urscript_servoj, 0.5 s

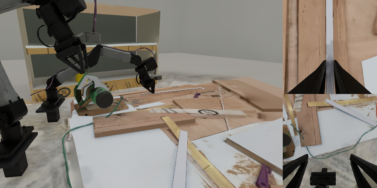R joints -13 75 90 -79 -5 -12, 273 -275 292, 44 0 -90, 2 -100 1, 90. L joints 1 151 137 -48 -9 -15, 613 264 45, 45 16 -88, 31 -95 -1, 15. Camera 371 -874 381, 14 95 -29, 99 -15 0
servoj([-0.2244, 1.3051, 1.5648, -1.3855, -0.0923, -0.2169]) # right
rq_move(0) # right
servoj([0.0137, 2.6410, 2.3832, -0.8381, -0.1506, -0.2600]) # left
rq_move(211) # left

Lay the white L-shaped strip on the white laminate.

servoj([0.0119, 2.6423, 2.4398, -0.8596, -0.1540, -0.2603]) # left
rq_move(221) # left
